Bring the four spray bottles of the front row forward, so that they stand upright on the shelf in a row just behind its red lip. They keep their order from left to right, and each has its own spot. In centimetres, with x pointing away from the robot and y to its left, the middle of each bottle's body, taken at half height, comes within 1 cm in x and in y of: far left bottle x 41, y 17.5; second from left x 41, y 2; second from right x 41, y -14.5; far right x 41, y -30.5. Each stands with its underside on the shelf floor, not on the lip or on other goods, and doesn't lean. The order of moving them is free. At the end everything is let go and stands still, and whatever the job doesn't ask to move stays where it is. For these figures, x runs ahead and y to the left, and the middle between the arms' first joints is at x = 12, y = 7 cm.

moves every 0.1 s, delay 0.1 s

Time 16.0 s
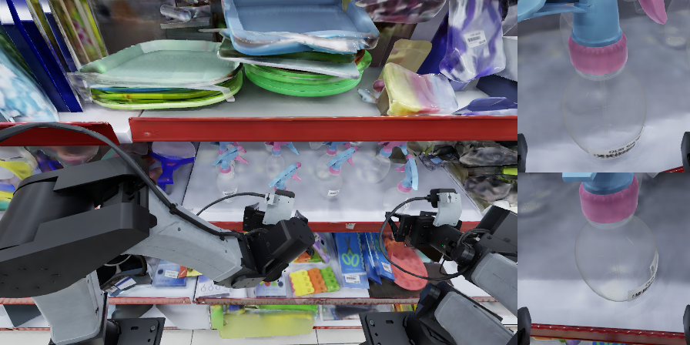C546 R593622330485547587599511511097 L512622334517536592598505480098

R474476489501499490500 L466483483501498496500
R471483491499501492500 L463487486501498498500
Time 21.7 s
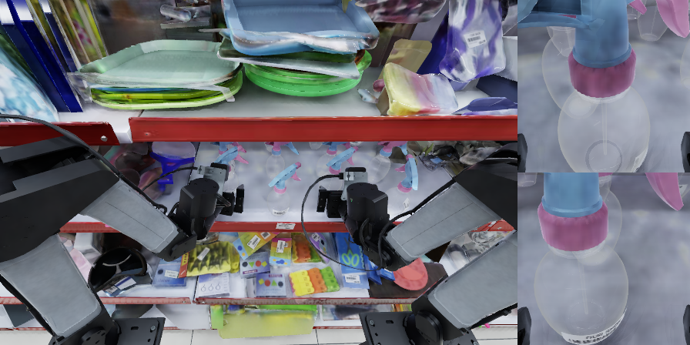C546 R556624355501535594600498499097 L477623358519533592598500479098

R489500516501496502500 L503507507
R489498513501496502500 L502507504
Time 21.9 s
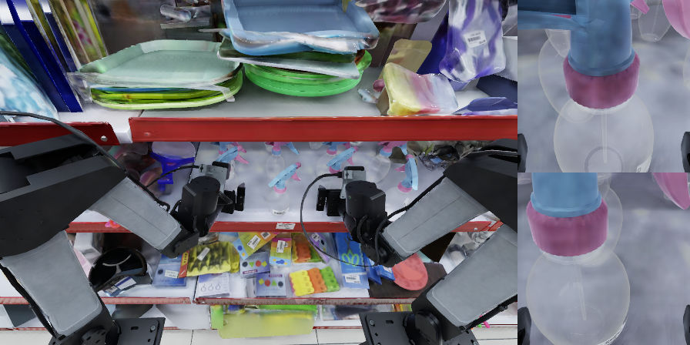C546 R557625356501535594600498499097 L477624359520533592598500479098

R489499513501496502500 L502507504
R490500514501496502500 L502507505
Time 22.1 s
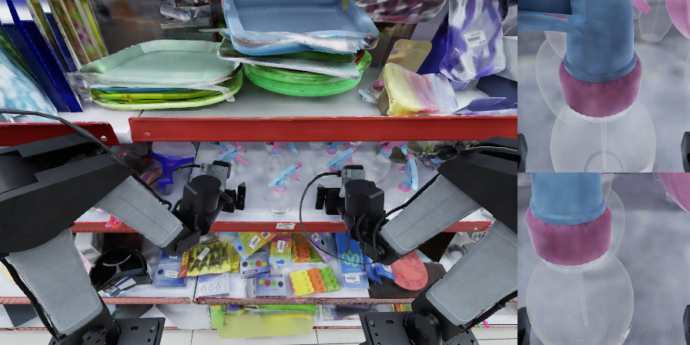C546 R556625357501535594600498500097 L478624360520533592598500479098

R491501515500497501500 L501507507
R491500512500497501500 L501506504
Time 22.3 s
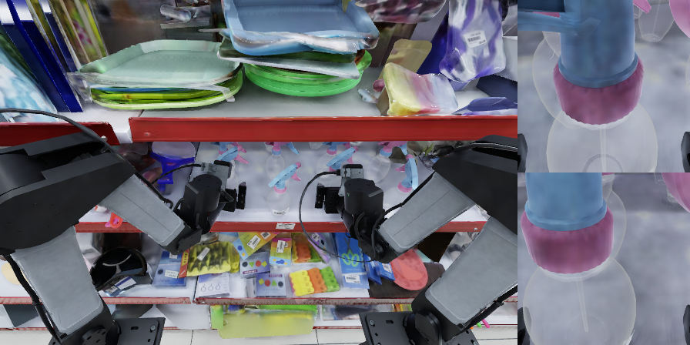C546 R556626359501535594600498500097 L478625361520533592598500479098

R490498510501496502500 L501505501
R491500507500496501500 L501504499
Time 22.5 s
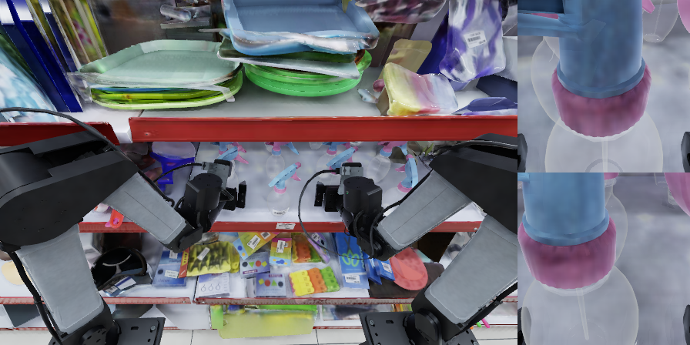C546 R556625360501535594600498500097 L478625362520533592598500479098

R491500507500497501500 L500505499
R491499507500497502500 L500505499
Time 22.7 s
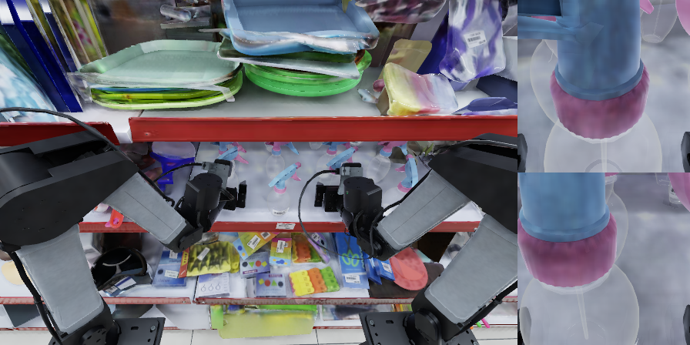C546 R556626360501535594600498500097 L478625362520533592598500479098

R491499507500497502500 L500505499
R491499506500497502500 L500505499
R491499506501497502500 L500505499
R491499506501497502500 L500505499
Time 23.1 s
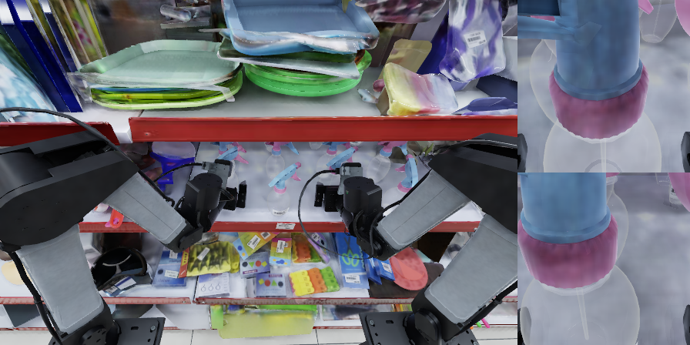C546 R556626360501535594600498500097 L478625362520533592598500479098

R491499506500497502500 L500504499
R491499506500497501500
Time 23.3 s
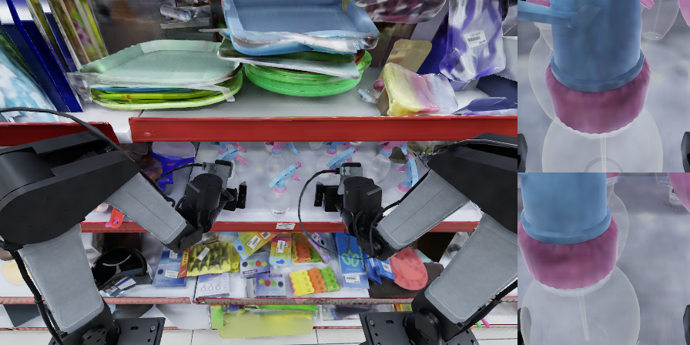C546 R556626360501535594600498500097 L478626362520534592598501479098

R491499506500497502500
R491499506500497502500
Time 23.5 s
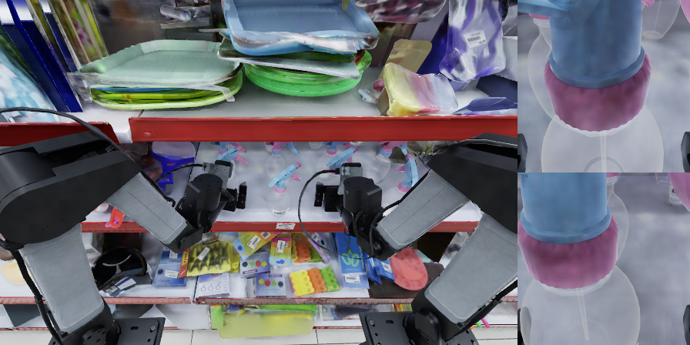C546 R556626360501535594600498500097 L478626362520534592598501479098

R491499506500497502500
R491499506500497502500
R491499506500497502500
R493500505500497501500
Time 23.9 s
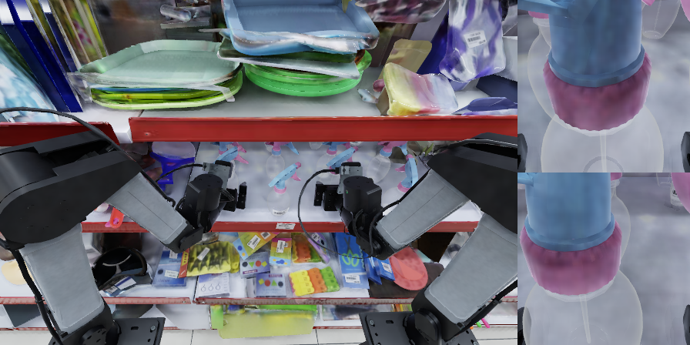C546 R555625361500534594600498501097 L478626362520534592598501479098

R495501502
R497502501
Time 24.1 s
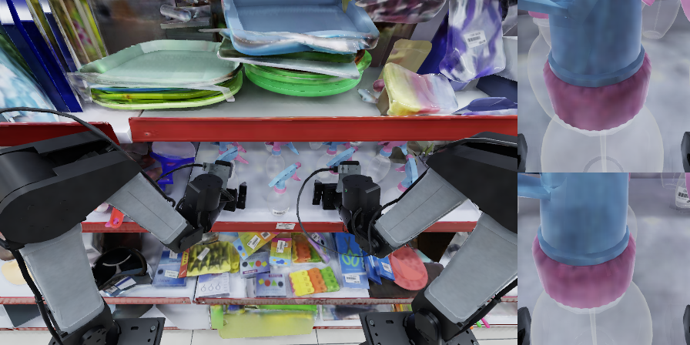C546 R554625361498534594600499502097 L478626362520534592598501479098

R498501501
hold
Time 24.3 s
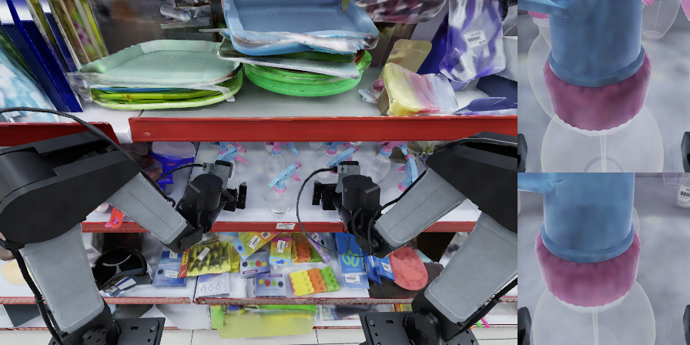C546 R554625361498534594600499503097 L478626362520534592598501479098

hold
hold
